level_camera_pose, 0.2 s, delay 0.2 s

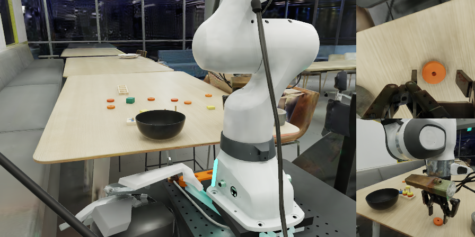R 229 333 986, -1 100 -2, -100 -1 2, 57. Camera 359, 0 31 95, 100 0 0
R557583497499600498400499502057

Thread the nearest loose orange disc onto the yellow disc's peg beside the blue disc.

R557587497500600500400500502057
